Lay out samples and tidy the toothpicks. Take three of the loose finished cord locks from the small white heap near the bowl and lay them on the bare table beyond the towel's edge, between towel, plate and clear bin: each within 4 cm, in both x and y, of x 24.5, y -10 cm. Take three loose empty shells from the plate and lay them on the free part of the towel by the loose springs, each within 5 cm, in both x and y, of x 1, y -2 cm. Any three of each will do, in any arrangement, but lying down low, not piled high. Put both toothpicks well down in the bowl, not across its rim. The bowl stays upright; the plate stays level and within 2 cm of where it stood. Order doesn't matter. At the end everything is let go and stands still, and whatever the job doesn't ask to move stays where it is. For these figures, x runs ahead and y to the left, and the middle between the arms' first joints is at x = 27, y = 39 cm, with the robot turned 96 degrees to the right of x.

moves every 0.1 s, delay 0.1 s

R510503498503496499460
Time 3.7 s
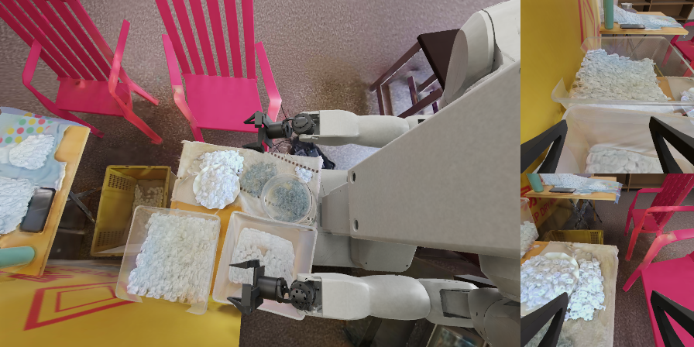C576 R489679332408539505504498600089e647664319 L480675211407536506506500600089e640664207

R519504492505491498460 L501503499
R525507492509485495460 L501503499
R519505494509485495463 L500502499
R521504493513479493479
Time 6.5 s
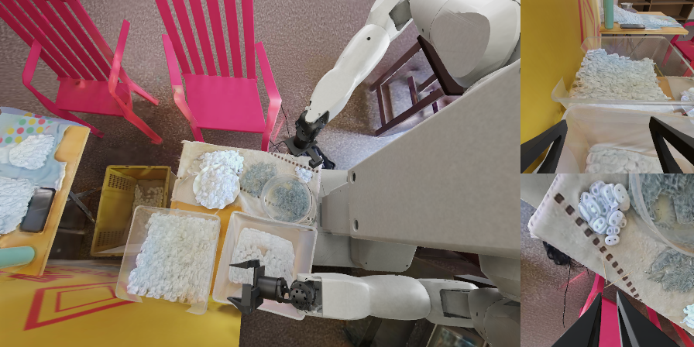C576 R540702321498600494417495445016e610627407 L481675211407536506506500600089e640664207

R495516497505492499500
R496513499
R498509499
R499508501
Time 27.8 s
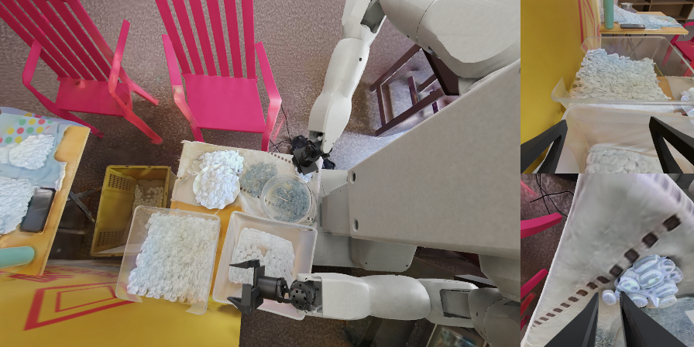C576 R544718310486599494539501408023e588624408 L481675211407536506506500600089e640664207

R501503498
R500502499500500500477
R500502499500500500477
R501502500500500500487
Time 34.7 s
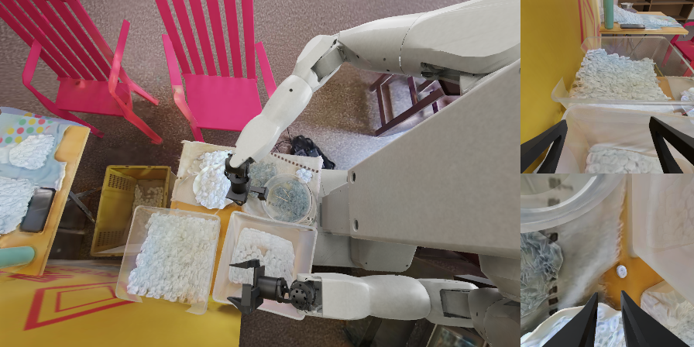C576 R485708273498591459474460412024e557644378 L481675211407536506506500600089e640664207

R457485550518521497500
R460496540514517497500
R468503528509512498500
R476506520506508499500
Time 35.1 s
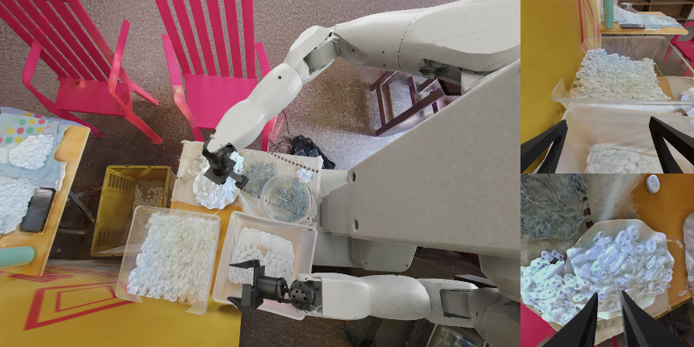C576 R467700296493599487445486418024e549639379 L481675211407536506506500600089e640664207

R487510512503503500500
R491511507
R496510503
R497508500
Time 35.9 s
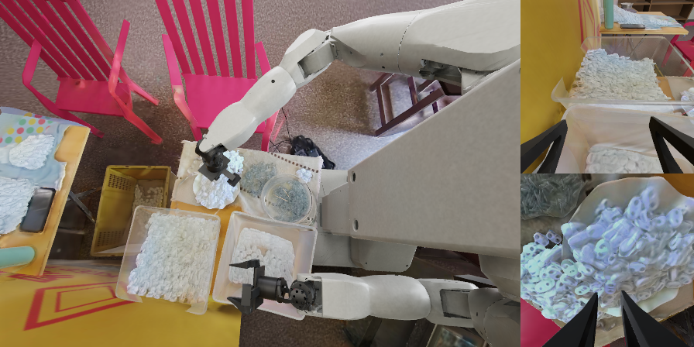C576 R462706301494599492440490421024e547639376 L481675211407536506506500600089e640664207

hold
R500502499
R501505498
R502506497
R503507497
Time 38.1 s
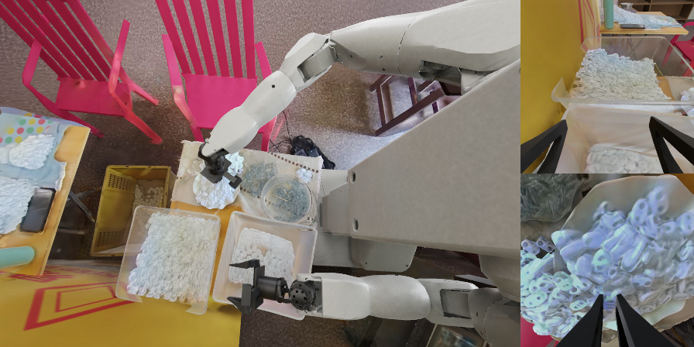C576 R463711300493599492441490420013e548641375 L481675211407536506506500600089e640664207

R500489500
R499490501
R499491502
R498492503
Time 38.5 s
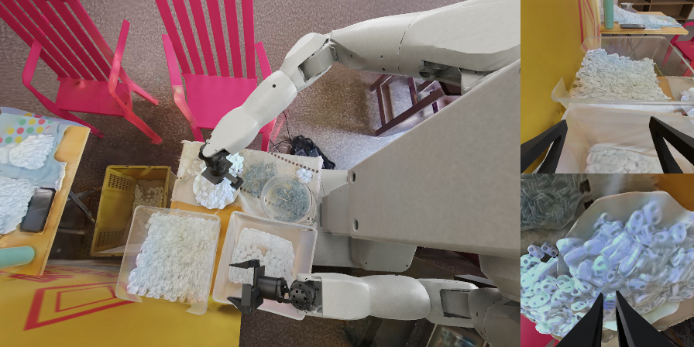C576 R464709299494599492442490419013e548641375 L481675211407536506506500600089e640664207

R498494502
R498496502
R499496502
R499496502
R498497502
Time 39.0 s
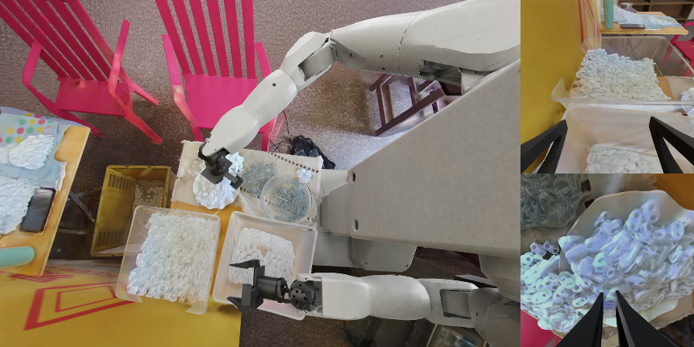C576 R464708299494599492441490420013e548640375 L481675211407536506506500600089e640664207

R499498501
hold
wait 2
R510497506
R519493511
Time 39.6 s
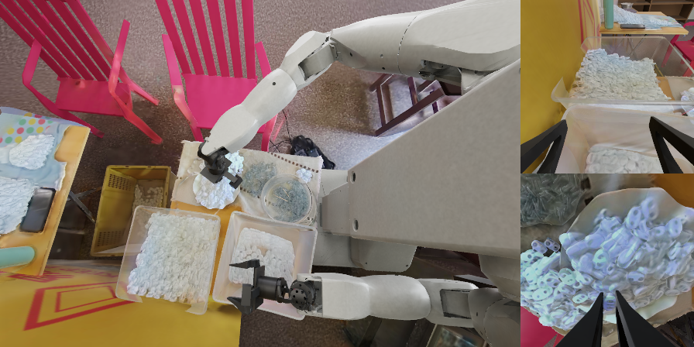C576 R464707299494599492441489420013e549640377 L481675211407536506506500600089e640664207

R538494525502500498490
R555500535504500497490
R566504541505500496490
R569507543505500496490
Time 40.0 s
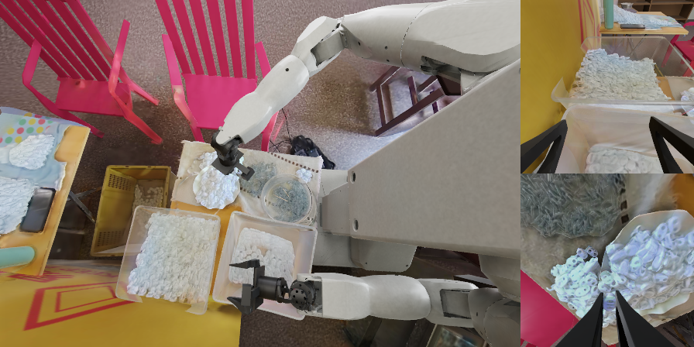C576 R477702308494600493441491420013e557636387 L481675211407536506506500600089e640664207

R559517537505500496490
R550525530504500497490
R531530519503500498490
R519530509
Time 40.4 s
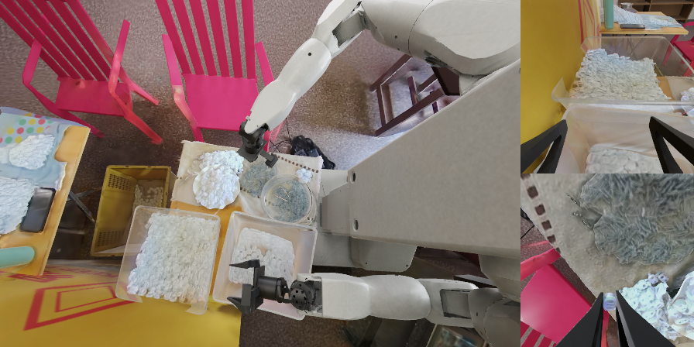C576 R498709322499600500440499420013e571631399 L481675211407536506506500600089e640664207

R507524501
R501520500
R500515499e503510493
R500512498e503509494
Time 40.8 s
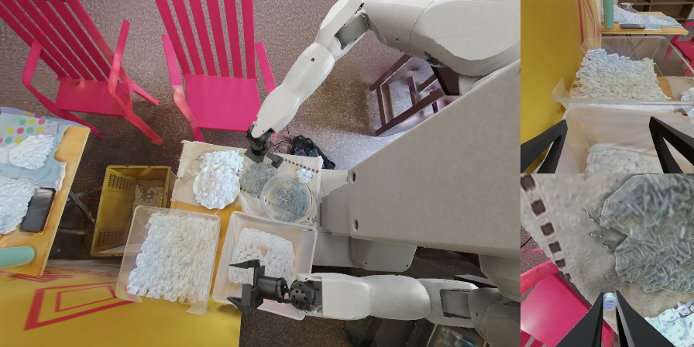C576 R503717323501600501440501420013e574632399 L481675211407536506506500600089e640664207

R502508497500500499514
R502505497500500499511
R501502497500500500510
R501502498
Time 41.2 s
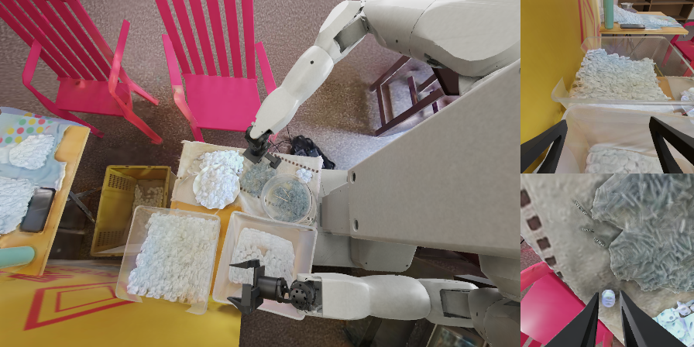C576 R501718323499600500440500420023e574634398 L481675211407536506506500600089e640664207

R502502498
R502502499
R501502498
hold
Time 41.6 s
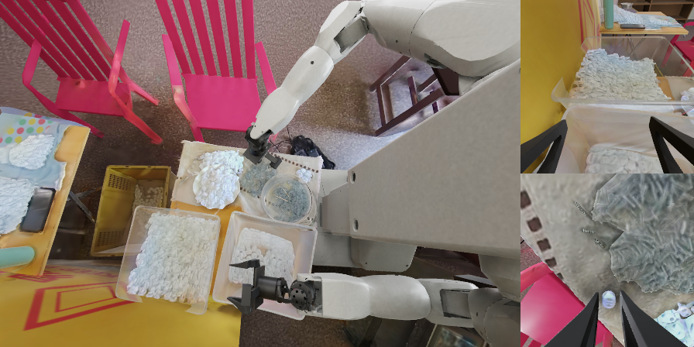C576 R501719323500600501440500420023e575634397 L481675211407536506506500600089e640664207

hold
hold
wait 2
R501489500
R501478499
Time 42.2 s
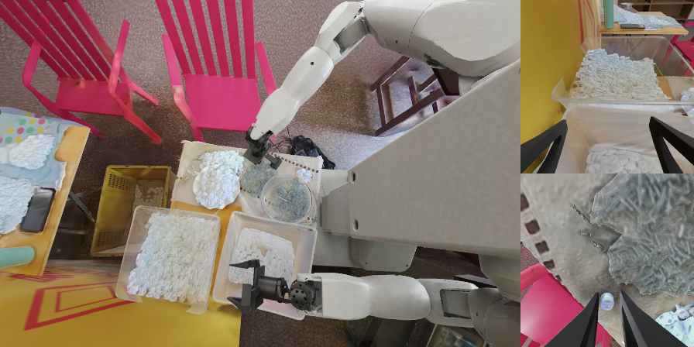C576 R502719322500600501440500420023e575634398 L481675211407536506506500600089e640664207

R512465494499498499500
R524459492498497498500
R540467488497497497500
R554480484497496496500
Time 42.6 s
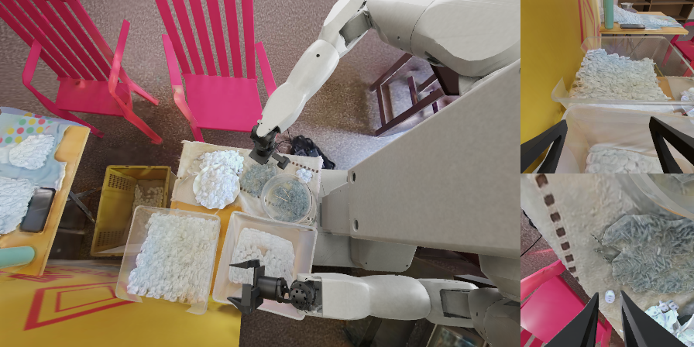C576 R508710319503600499442501418023e576631400 L481675211407536506506500600089e640664207

R565492481497495495500
R572500479497495494500
R567502480497495495500
R562501482498496495500
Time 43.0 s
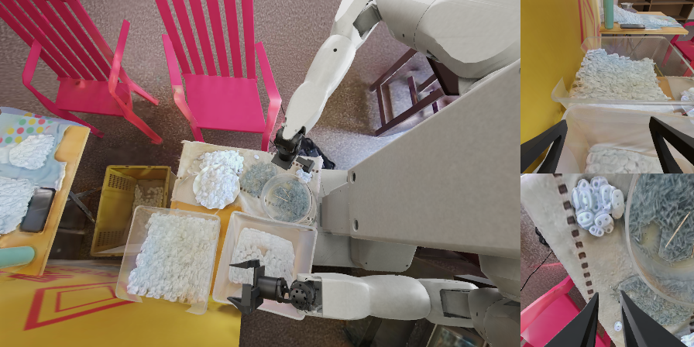C576 R529704312508600495447500415023e583628404 L481675211407536506506500600089e640664207

R551504485498497496500e522505500
R542507487498497497500e520507498
R531512490499498498500
R519514493
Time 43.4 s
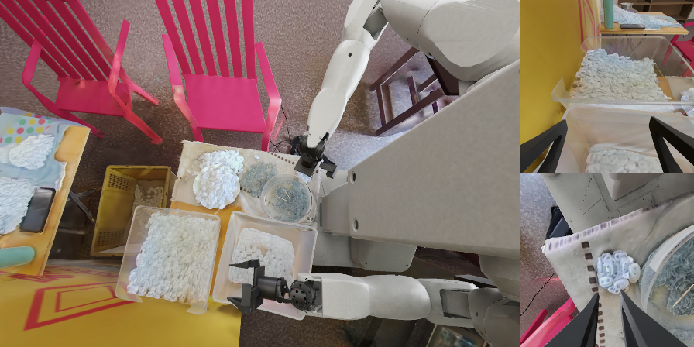C576 R553707306514599494452502412023e591630404 L481675211407536506506500600089e640664207

R508513495
R504512497
R500511500
R500509500
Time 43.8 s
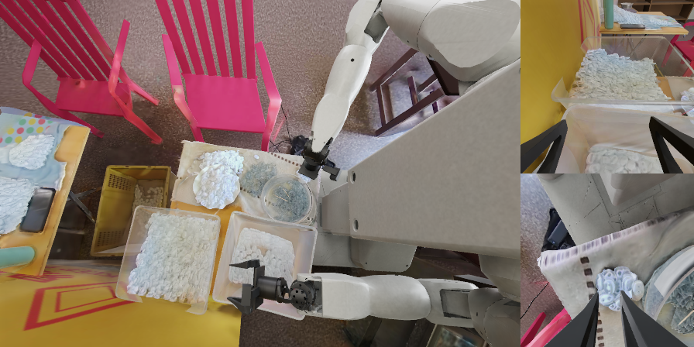C576 R555711304513599494452501412023e593632403 L481675211407536506506500600089e640664207

R500504499
hold
hold
hold
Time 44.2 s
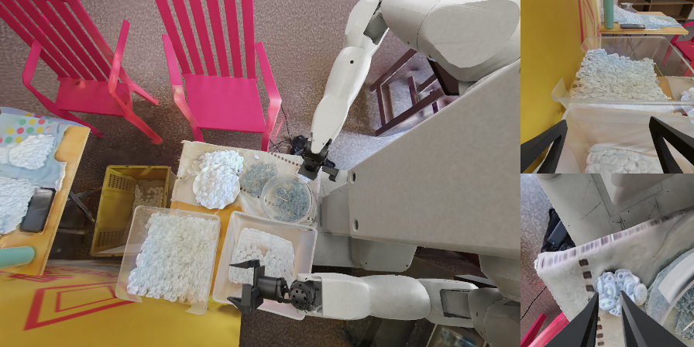C576 R555713304513599494452501412023e594632403 L481675211407536506506500600089e640664207

R500503500
R500506501
R500506502
R500506501
R500506500
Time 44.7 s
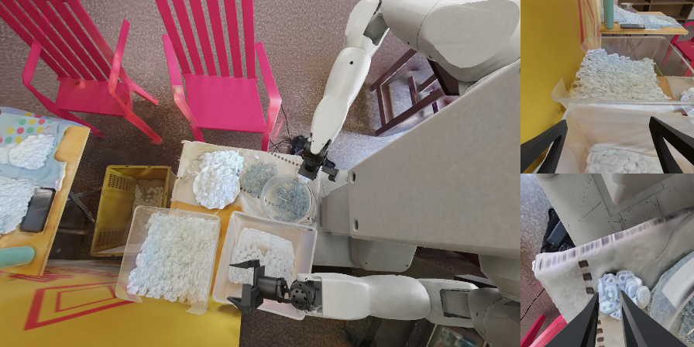C576 R555714305513599494452501412023e594633403 L481675211407536506506500600089e640664207

R500505500
R501505500
R499507500
R500506500
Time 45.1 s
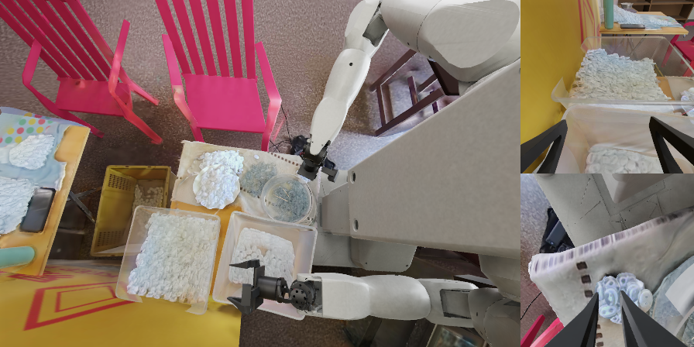C576 R555716305513599493452501412023e594633402 L481675211407536506506500600089e640664207

R500504500
R500502500
R500502500499500500477
R500501500499500500477
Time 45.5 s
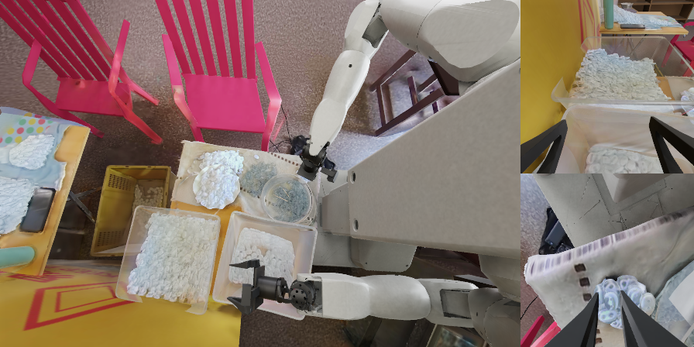C576 R555718304513599493452500412018e594634402 L481675211407536506506500600089e640664207

R500500501500500499488
R500500501500500499488
R500501502500500500488
R500498501
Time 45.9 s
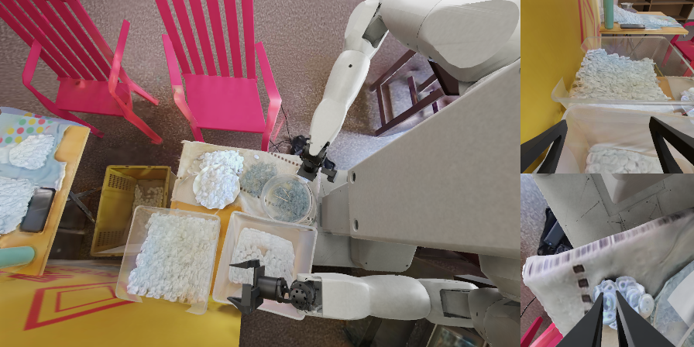C576 R555718304513599493452500412013e594634402 L481675211407536506506500600089e640664207

R499494501
R499493500
R500492500
R501491500
R501490500
R500490500
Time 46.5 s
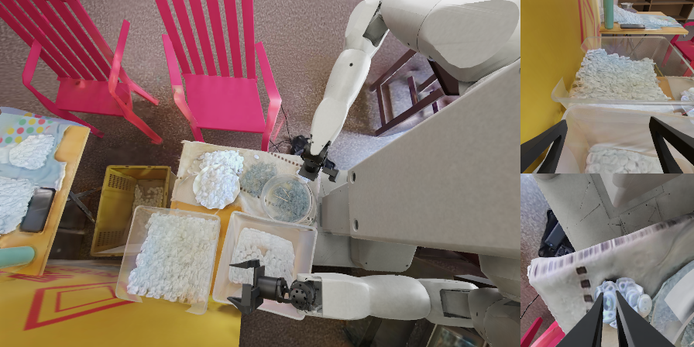C576 R556716304514599492453500412013e594633402 L481675211407536506506500600089e640664207

R499491501
R498494501
R499497501
R499498500
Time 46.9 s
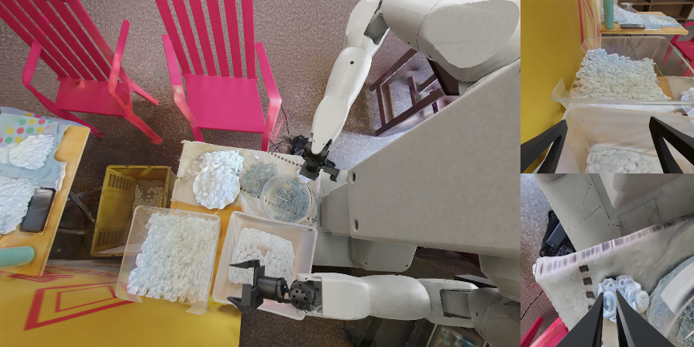C576 R557714304514599492453500412013e594632403 L481675211407536506506500600089e640664207

R499498500
R499498500
hold
hold
hold
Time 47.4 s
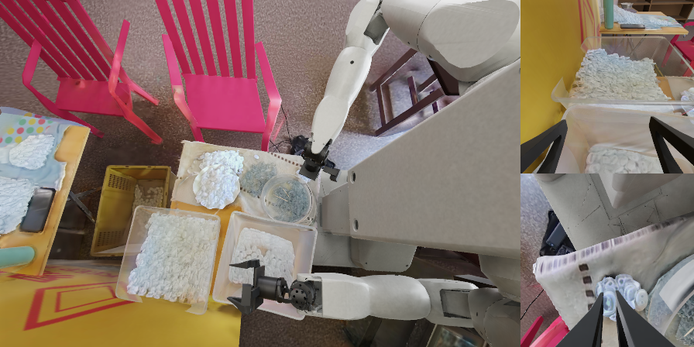C576 R556714304514599492453500412013e594632403 L481675211407536506506500600089e640664207

hold
R499489502
R498479504499500501490
R482471500497501504490
R468470496495502505490
R449479485493503507490
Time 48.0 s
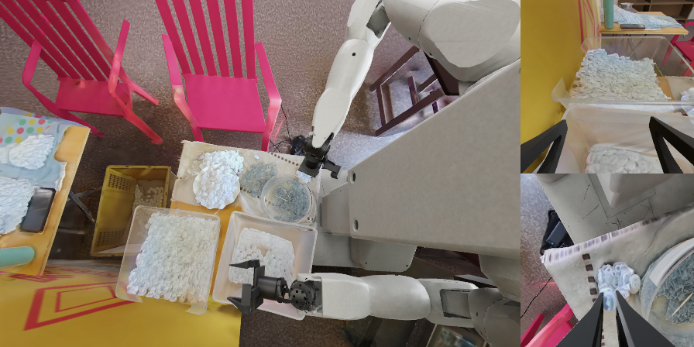C576 R555707304513599491452498412013e594629405 L481675211407536506506500600089e640664207

R439489477492503509490
R435498469490504509490
R436501468489504509490
R436501469489504510490
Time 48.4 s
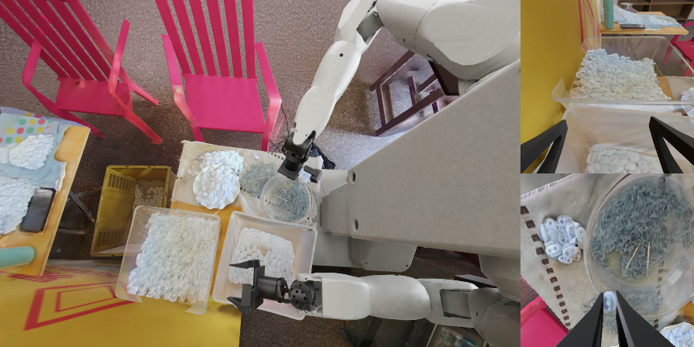C576 R530701296500598478448481417012e585633401 L481675211407536506506500600089e640664207

R436501470490504510490e484526472
R436501469490504509490e483527469
R437502467489504509490
R445513466490503508490
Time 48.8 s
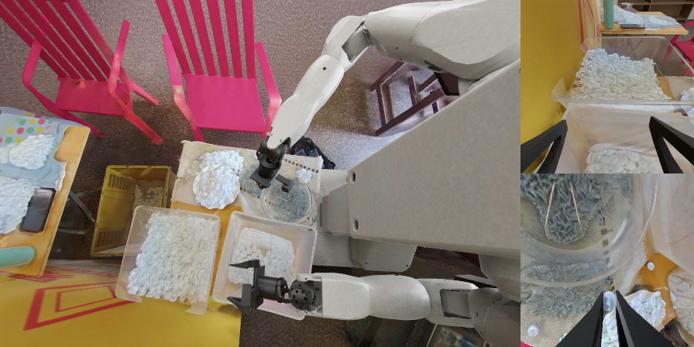C576 R503700286484592465447462424012e578642391 L481675211407536506506500600089e640664207

R447520466492503508490
R461526469494503505490
R473527472495502504490
R486525479496501503490
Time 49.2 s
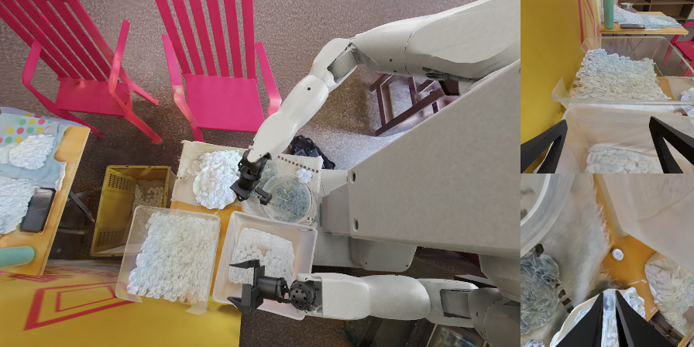C576 R484707275473586456448449432012e572650379 L481675211407536506506500600089e640664207

R492523484
R497519488
R497515490
R498510491
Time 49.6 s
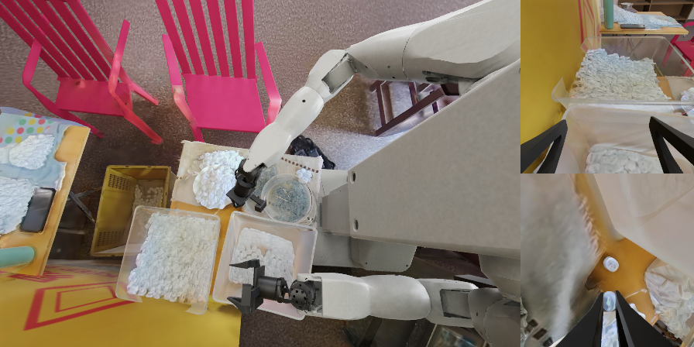C576 R480715270471584455448447433012e570654373 L481675211407536506506500600089e640664207

R499509493
R500506495499499500514
R501504496500499500512
R501502498500500500510
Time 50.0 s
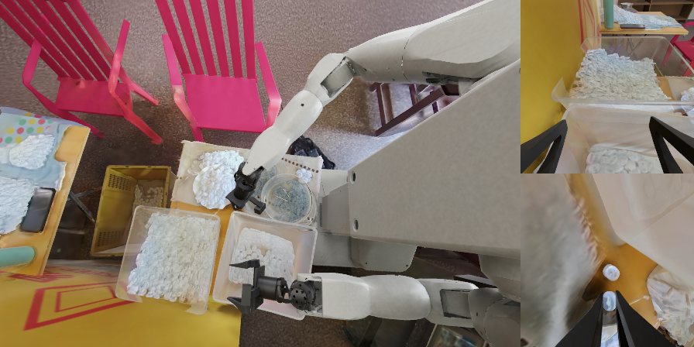C576 R479717268472584454448446434018e569655371 L481675211407536506506500600089e640664207

R502502497
R502502497
R501502498
R501501498
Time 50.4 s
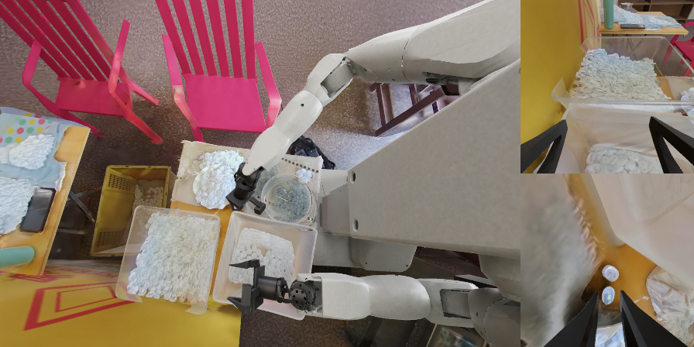C576 R479717268472584454448446434023e569655371 L481675211407536506506500600089e640664207

R501502499
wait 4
R503491505501501499500
R506482509501502499500
R504468523505509495500
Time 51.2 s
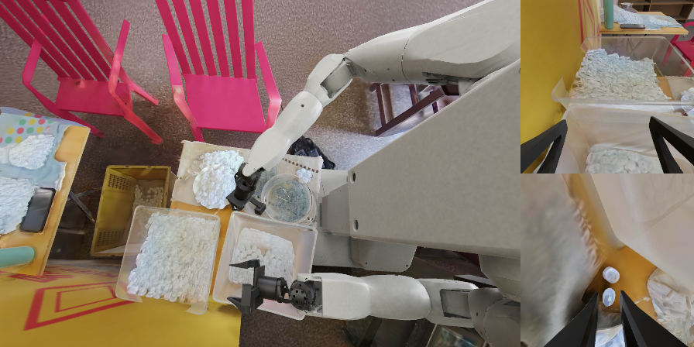C576 R480716268472585455448447433023e569655371 L481675211407536506506500600089e640664207

R501460537508515491500
R484464547511519489500
R469472550513521488500
R456484549513522488500
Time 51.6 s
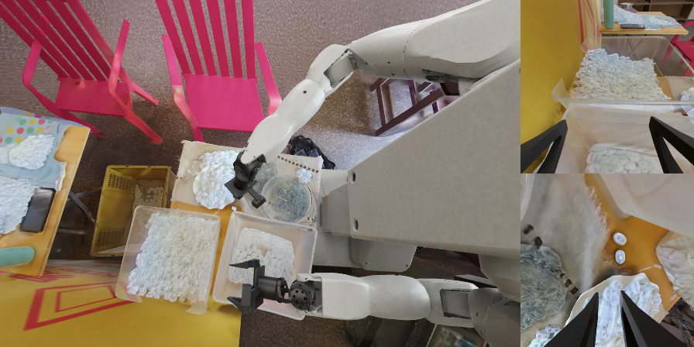C576 R480705283478594472428465440023e567651375 L481675211407536506506500600089e640664207

R452492543512521489500
R461499532509517491500
R467501525506513494500
R477504518504507496500
